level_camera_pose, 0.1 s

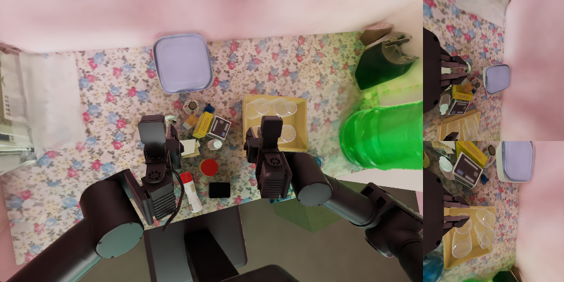R 304 658 64, 18 79 58, 97 -22 0, 20. L 26 605 59, 9 76 65, 98 -18 7, 15. Camera 782, 24 97 5, 97 -24 0
R576664266518579558597478500020 L506651265509576565598482507015

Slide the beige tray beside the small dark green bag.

R575665265518580557598478500021 L505651265509576565598482508016
